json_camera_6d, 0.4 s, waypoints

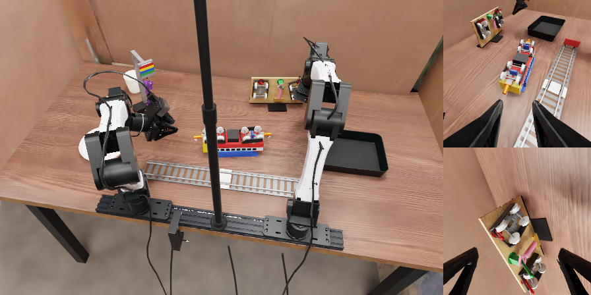R 321 -230 1203, 4 6 100, -39 92 -4, 89. L -161 -71 1025, 83 5 56, 36 71 -60, 32. Camera 919, 0 -66 -75
{"right": {"position": [0.321, -0.230, 1.203], "rotation": [0.921, 0.385, -0.061, -0.388, 0.921, -0.044], "gripper": 0.089}, "left": {"position": [-0.161, -0.071, 1.025], "rotation": [0.429, -0.700, -0.571, 0.359, 0.712, -0.603], "gripper": 0.032}}

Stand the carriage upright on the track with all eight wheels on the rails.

{"right": {"position": [0.275, -0.207, 1.189], "rotation": [0.990, -0.132, 0.050, 0.138, 0.979, -0.152], "gripper": 0.089}, "left": {"position": [-0.161, -0.071, 1.025], "rotation": [0.429, -0.699, -0.572, 0.358, 0.713, -0.602], "gripper": 0.032}}
